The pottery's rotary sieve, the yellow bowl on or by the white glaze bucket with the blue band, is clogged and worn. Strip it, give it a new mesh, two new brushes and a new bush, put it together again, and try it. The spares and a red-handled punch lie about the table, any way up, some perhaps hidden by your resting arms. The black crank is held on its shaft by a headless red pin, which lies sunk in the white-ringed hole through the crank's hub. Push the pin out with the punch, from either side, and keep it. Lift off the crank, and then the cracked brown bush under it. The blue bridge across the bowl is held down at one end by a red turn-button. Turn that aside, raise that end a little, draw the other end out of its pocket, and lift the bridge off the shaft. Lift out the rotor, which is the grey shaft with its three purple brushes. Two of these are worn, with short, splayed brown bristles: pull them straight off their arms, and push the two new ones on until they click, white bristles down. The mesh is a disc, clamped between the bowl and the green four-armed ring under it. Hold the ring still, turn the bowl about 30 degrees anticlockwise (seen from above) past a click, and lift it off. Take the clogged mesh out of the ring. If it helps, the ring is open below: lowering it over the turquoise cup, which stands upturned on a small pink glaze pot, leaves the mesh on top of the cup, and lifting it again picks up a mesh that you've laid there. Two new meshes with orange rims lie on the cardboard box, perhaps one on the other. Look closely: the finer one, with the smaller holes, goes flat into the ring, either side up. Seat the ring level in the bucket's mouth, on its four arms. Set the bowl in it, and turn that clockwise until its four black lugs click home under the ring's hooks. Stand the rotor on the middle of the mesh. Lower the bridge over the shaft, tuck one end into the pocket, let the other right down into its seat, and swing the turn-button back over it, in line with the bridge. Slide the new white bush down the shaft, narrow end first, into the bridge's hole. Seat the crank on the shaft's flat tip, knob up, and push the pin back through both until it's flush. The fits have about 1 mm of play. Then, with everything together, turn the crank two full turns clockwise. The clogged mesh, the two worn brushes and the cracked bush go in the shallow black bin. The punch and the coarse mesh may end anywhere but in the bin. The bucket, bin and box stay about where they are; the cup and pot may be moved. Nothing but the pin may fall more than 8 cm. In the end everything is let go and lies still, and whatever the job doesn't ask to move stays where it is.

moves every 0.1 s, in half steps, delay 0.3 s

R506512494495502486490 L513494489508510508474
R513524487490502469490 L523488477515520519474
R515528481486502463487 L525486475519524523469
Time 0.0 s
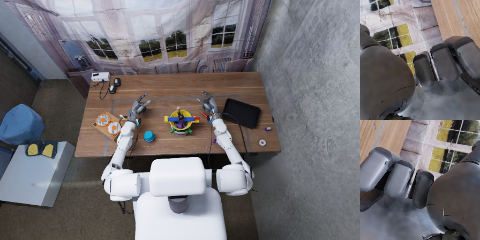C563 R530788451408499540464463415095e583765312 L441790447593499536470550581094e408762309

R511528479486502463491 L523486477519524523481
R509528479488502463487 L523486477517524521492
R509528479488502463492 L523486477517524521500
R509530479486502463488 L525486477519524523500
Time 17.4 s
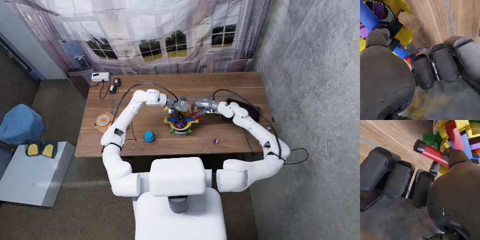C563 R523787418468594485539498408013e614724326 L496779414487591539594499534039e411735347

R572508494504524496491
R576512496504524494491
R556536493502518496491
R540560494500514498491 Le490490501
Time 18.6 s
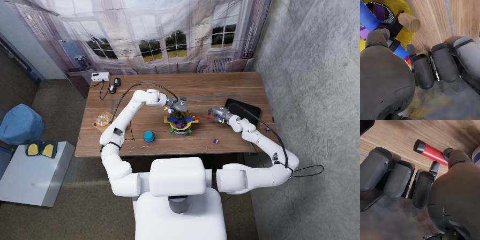C563 R549807418471596500508502400013e619723313 L496779415486591539594500534039e409734347

R504550500
R506536504
R506530504e486530495
R504528502e486530493
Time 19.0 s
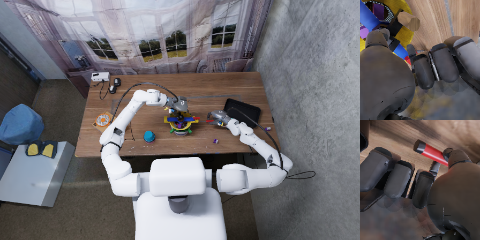C563 R550818418471596499508502400013e616731312 L497779414486591539594500534039e409733348

R506524502 Le492492500
R508520502 Le490492499
R506516502
R504514502
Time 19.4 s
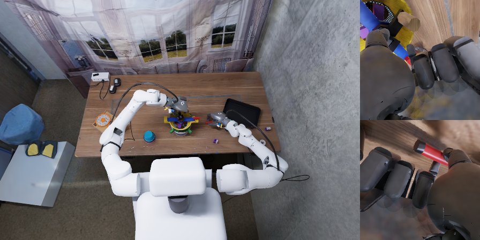C563 R549824418471596500508502400013e613737312 L497779414487591539594499534039e409733348

R504514504
R504514504
R504510502
R504504502502502500521
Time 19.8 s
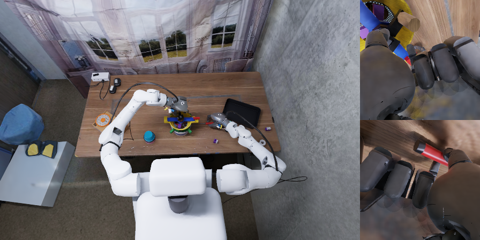C563 R550828418471596499508502400013e612739312 L496779415486591539594500534039e409732348

R504500504502502500521
R502500500500500500514
R502500498
R502502500
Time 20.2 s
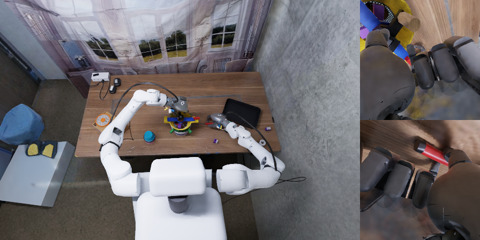C563 R550829418471596500507502400020e611740313 L496779414486591539594500534039e409732348

R504502502
R504500502
hold
hold
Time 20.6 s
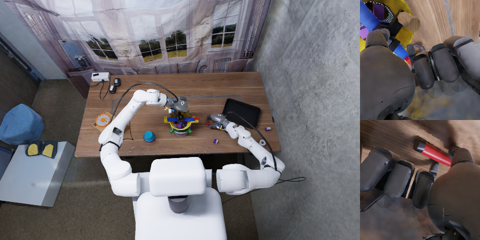C563 R550829418470596500507502400027e611740313 L496779414486591539594500534039e409732348

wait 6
R502484500 L498516502500506500500
R504466500 L496530504502512498500
R500452500 L496536504500510500500
R496452500500496500500 L498532502498506500500
R494472498 L500528502
R494486500 L500526504e496490504
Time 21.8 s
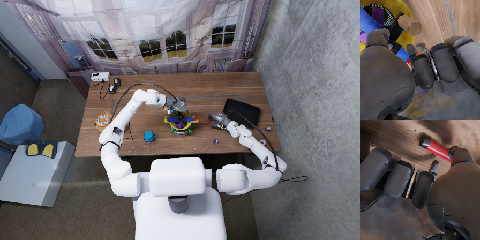C563 R552825419471596500506502400027e613737312 L496782415489591541596499529039e409732348

R492494500 L500518500498502500462e494488504
R492496500 L494510502500500502462
R492496500 L496502502500500502488
R492496500 L498502500500500502488
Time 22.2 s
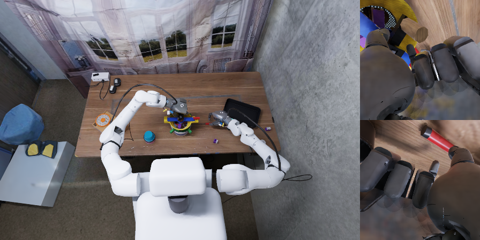C563 R552821419472596499508501400027e614734312 L496787416491591541596498527027e410732349

R492496500 L498502500500500500488
R494496500
R496498500
hold
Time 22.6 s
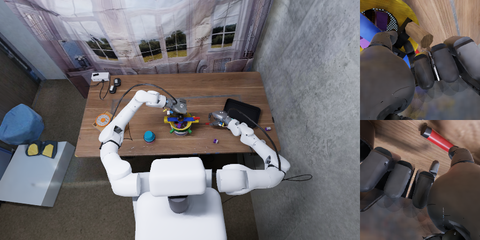C563 R552821419472596499508501400027e614734312 L496788416490591541596498527015e409731349

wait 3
L498490500
L500480500
Re496510492 L500480502
Re497512490 L504476504
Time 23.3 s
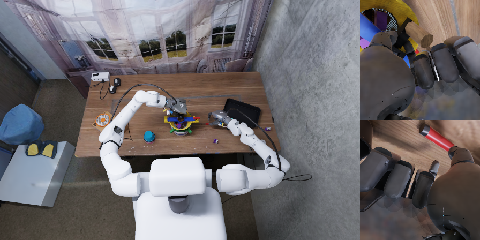C563 R551821419471596499508502400027e614735312 L496788416490591540596498527015e409731349

R504502498 L502476502
R506504498 L504474502e492476508
R504502500 L504476504e490476507
L500478504
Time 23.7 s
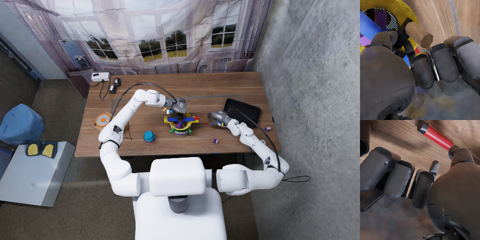C563 R551820419471596499508502400027e614736311 L495785416490591540596499527015e409730349

L502480502
L504482502
L504488500
L504492500
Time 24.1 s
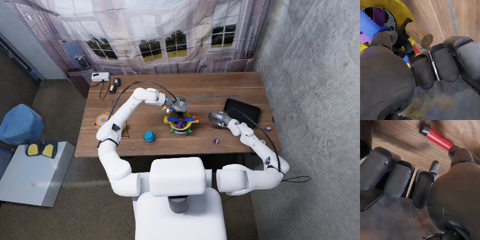C563 R551821419471596499508502400027e614736311 L495782416490591540596499527015e407727350

L504494500
L504494500
L504494500
L504494500
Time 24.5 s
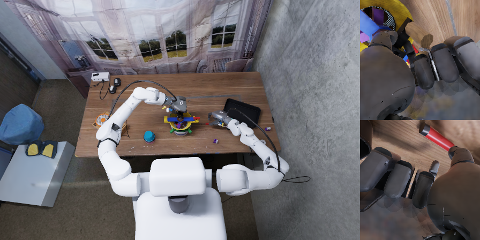C563 R551821419471596499508502400027e614736311 L495780416490591540596499527015e407726350

L502496500
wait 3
R490472497502496500517 L477502511500490500490
R480444497502492498517 L453504521500480500490
R474424498502492496509 L434510528500474500490
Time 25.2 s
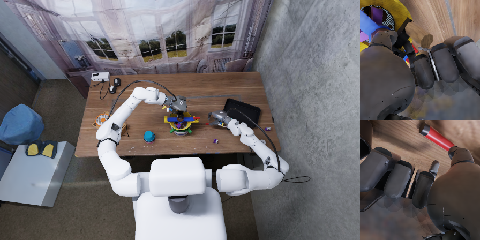C563 R551821419471596499508502400027e614735311 L496780416490591541596498527015e407726350

R472422500502492496516 L434510526500474500490
R470422498504490496516 L434508524500474500490
R472424498504490496508e506486494 L436508524500476498490
R474422500504490496500e504492494 L434508524500476498490
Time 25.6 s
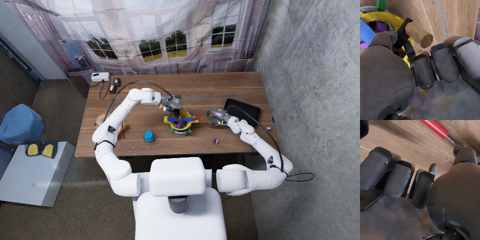C563 R548811418473596498512502401046e616731311 L487780420485591539592498539015e402727347

R472422500504490498500 L434510524500474498490
R472424498502490498500 L436508524502474500490
R468426498502488496500 L436510524500474500490
R464424502504486494500e493510510 L436508524500474498490
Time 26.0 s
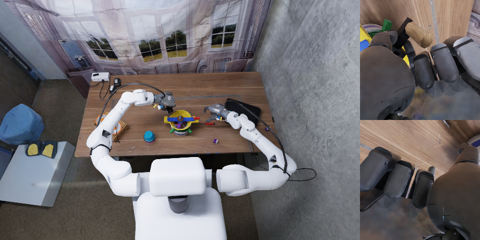C563 R543797417476597498520503402058e618727311 L475782425480591536584497554015e396728341

R460426502506486494500e489522511 L436508524500476498490
R446436499506482496500 L434514524500474500490
R436450496506478494500 L432520526500474500490
R436462494506478492500 L436522524500476500490
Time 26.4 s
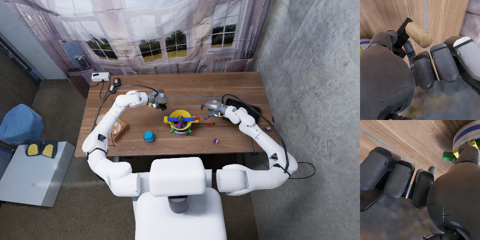C563 R537785415480598496528502404058e618726313 L463783431474591533573496568015e392729336

R434478492506476492500 L441532523500476498490
R432490492504476492500e469528544 L441542523500476498490
R434496492504476492500 L443550519500478500490
R436500494504476492500 L449558517498480500490
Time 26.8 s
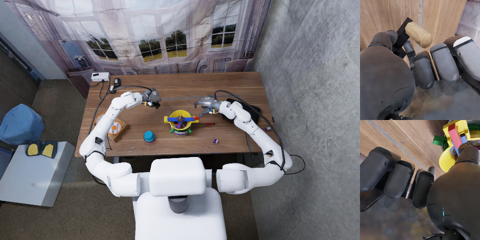C563 R526777414486599497541503409058e614730319 L451786436469591529560495580015e389730332

R436506494504476492500 L457564513498482498490
R436512494504478492500 L461568512498484500490
R436516492504478492500 L463572508498486500490
R436520490502476492500 L465572510498486498490
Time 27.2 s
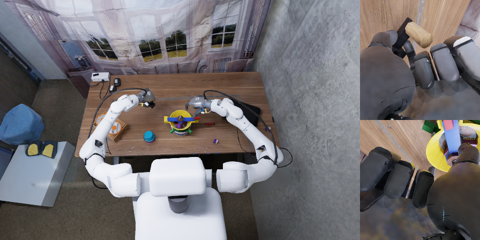C563 R514778412492600498556503417058e608735327 L440795441466591525548494588015e389733329

R436522490502476492500 L465572510498486498490
R462512498502486494500 L465572510498486500490
R486502501 L469566508498486500490
R502498504 L474558506498488500490
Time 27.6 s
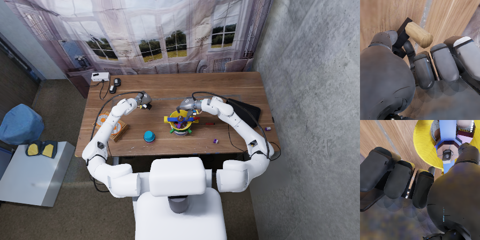C563 R502782410498600500569501427058e600738335 L433807444464591521539494592015e391737329

L482546505500492500490
L490540501500494500490
L494536498
L496532498
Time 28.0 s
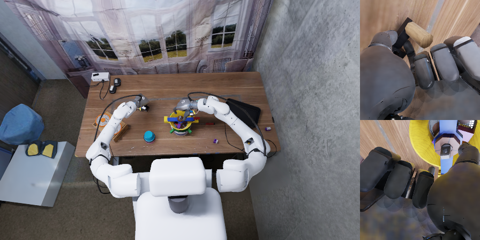C563 R498783410500600500572500430058e597739338 L427818446462591518531494595015e394740329

L496526498498498500490
L498522500
L500516502
L500516500
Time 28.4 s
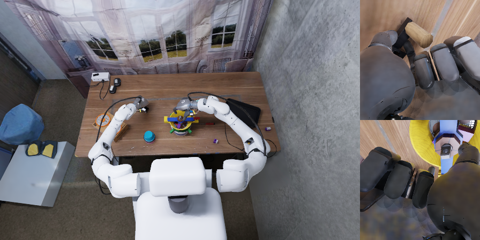C563 R498783410500600500572500430058e597739338 L425824447462591517529494596015e396742330

L500516500
L500516498
L500510498500498500520
L500504500500498500520
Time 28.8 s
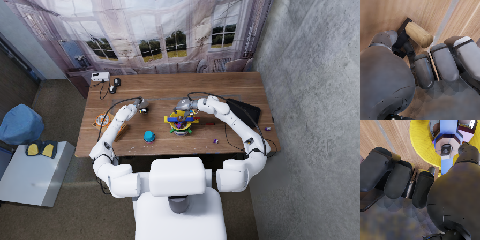C563 R499783410500600500572500430058e597739338 L425827447462591517528494596015e397742330

L502504498500500500515
L502504498
L502504498
L500504498
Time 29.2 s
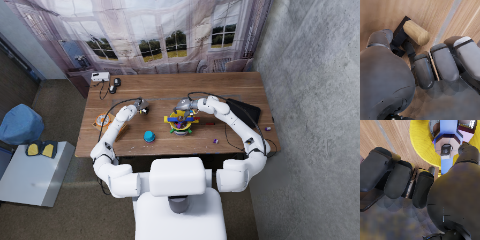C563 R499783410500600500572500430058e597739338 L425828447462591517527494596028e398743331

hold
hold
hold
hold
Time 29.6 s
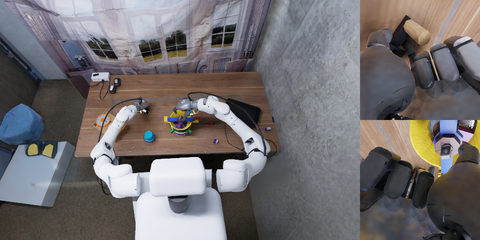C563 R499783410500600500572500430058e597739338 L425828447462591517528494596030e398743330

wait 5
R498520500500508502500 L504482498
R496540498500518502500 L508466496
R500550492498514500500 L508454498
R499544490 L506452498
R500526496498502500460 L502470500
R502514498498500500460 L500488502
R500506500500500500464
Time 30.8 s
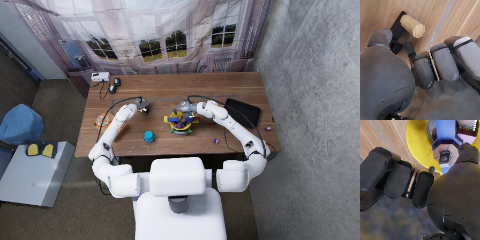C563 R498788410499600501566501425058e598742335 L426822446462591516528494596030e396742329

R500506500500502500464
R500506500498502500464
R500506498
R502506498
